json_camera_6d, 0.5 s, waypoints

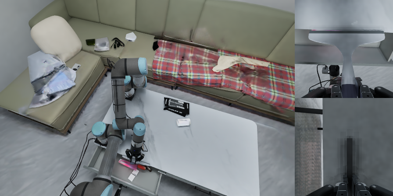R -225 753 1178, 33 -81 48, 1 -51 -86, 11. L -101 459 993, -17 89 43, 96 26 -14, 28. Camera 1453, 0 -49 -87
{"right": {"position": [-0.225, 0.753, 1.178], "rotation": [-0.943, -0.293, 0.159, 0.013, -0.509, -0.861], "gripper": 0.011}, "left": {"position": [-0.101, 0.459, 0.993], "rotation": [0.236, -0.383, 0.893, 0.956, 0.255, -0.143], "gripper": 0.028}}

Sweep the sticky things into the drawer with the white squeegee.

{"right": {"position": [-0.225, 0.753, 1.179], "rotation": [-0.942, -0.295, 0.161, 0.013, -0.512, -0.859], "gripper": 0.000}, "left": {"position": [-0.107, 0.476, 0.970], "rotation": [0.234, -0.385, 0.893, 0.957, 0.253, -0.142], "gripper": 0.000}}
